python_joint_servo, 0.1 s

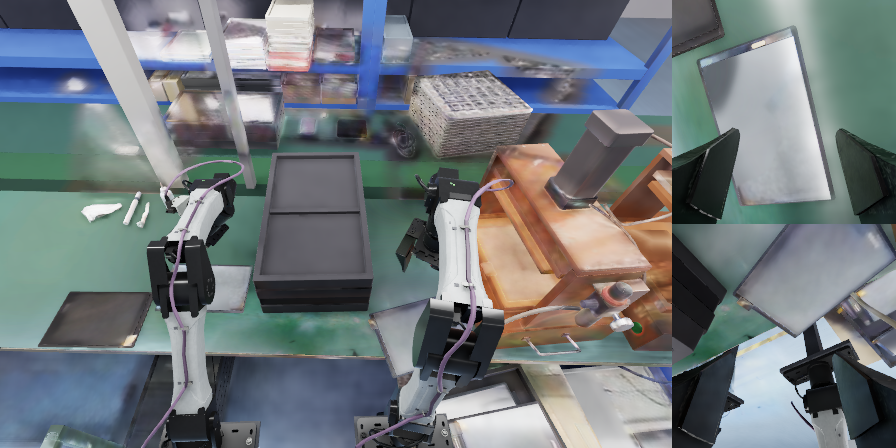R joints -12 96 100 -86 5 21, 280 -274 217, 11 -11 -99, -56 -83 3, 87. L joints 0 134 122 -75 -42 -66, 451 302 101, 4 67 -74, 93 -30 -22, 87. Camera -126 -49 865, 66 -3 -75, -4 -100 1
right.servo_j([-0.212, 1.670, 1.741, -1.504, 0.082, 0.363])
right.gripper.move(0.087)
left.servo_j([0.009, 2.335, 2.123, -1.308, -0.734, -1.153])
left.gripper.move(0.087)

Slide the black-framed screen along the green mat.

right.servo_j([-0.213, 1.602, 1.832, -1.478, 0.020, 0.233])
left.servo_j([-0.003, 2.464, 2.192, -1.373, -0.842, -1.378])
